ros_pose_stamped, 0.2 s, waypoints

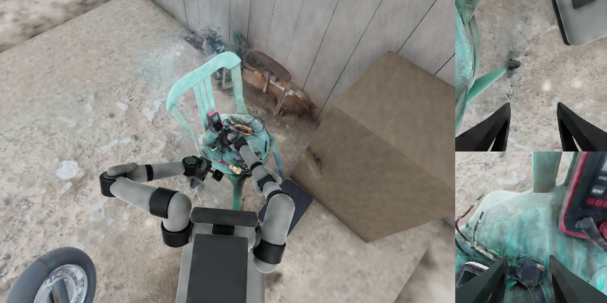R 594 90 33, 39 60 -70, 84 -55 0, 38. L 316 135 133, 0 -1 -100, -93 36 0, 43. Camera -173 -9 1319, 47 2 -88, 9 -100 2
right_pose: {position: {x: 0.5936, y: 0.0902, z: 0.0331}, orientation: {x: -0.810, y: -0.439, z: -0.343, w: 0.184}}
right_gripper: {position: 0.0375}
left_pose: {position: {x: 0.3158, y: 0.1353, z: 0.1333}, orientation: {x: 0.564, y: -0.826, z: 0.004, w: 0.002}}
left_gripper: {position: 0.0432}

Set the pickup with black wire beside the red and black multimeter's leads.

right_pose: {position: {x: 0.5784, y: 0.0798, z: 0.0581}, orientation: {x: -0.810, y: -0.438, z: -0.344, w: 0.183}}
right_gripper: {position: 0.0388}
left_pose: {position: {x: 0.3159, y: 0.1355, z: 0.1334}, orientation: {x: 0.562, y: -0.827, z: 0.003, w: 0.001}}
left_gripper: {position: 0.0435}
